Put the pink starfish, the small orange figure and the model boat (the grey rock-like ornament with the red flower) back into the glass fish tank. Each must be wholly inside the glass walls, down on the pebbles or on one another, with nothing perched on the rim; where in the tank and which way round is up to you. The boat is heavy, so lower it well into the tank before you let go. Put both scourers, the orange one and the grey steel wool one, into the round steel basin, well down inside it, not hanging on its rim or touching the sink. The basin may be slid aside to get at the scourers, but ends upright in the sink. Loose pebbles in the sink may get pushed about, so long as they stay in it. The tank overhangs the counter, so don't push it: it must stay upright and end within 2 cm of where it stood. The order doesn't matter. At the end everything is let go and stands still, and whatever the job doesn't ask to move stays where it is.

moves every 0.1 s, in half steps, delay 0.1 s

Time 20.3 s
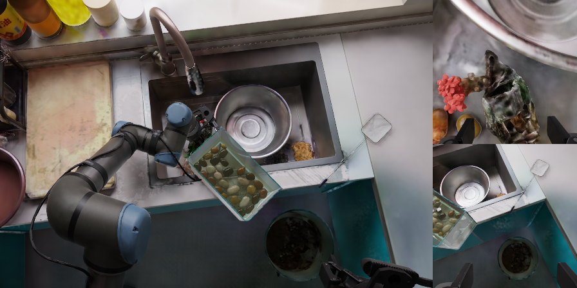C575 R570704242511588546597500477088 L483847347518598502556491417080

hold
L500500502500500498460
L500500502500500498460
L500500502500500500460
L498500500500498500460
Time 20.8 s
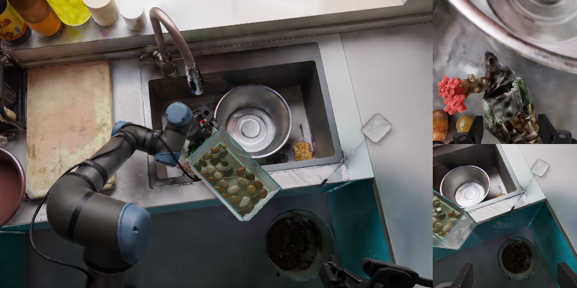C575 R570704242511588546597500477088 L484847347519598502555491417059

L498500500500498500460
L500500498500500500460
L500500500500500500460
hold
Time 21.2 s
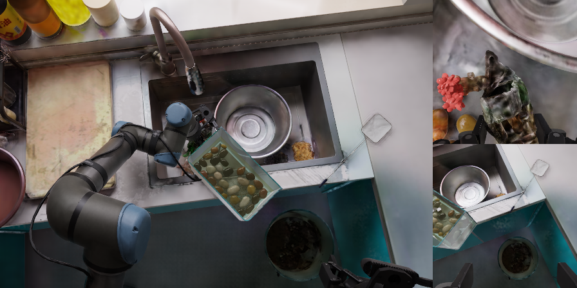C575 R570704242511588546597500477088 L483847347518598502556492417056

hold
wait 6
L488476499500496500490
L459416490500490500490
L423346472500480502490
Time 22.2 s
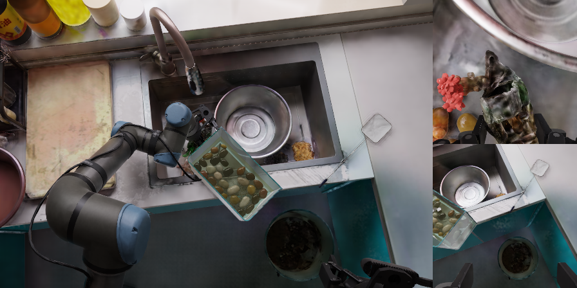C575 R570704242511588546597500477088 L481843346518598502558491419056

L398308453500474502490
L399322443500474502490
L426378451500482500490
L465444474500492500490
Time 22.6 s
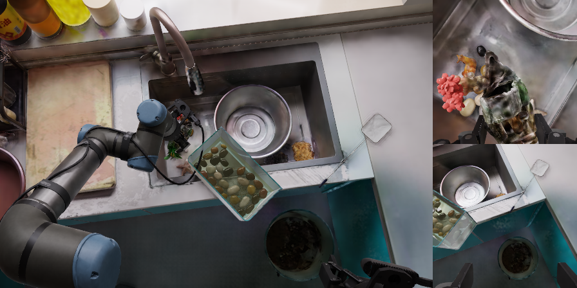C575 R570704242511588546597500477088 L465811337517598505569492428056

L490486492
hold
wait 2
L500490500500496502490
L500462502500488502490
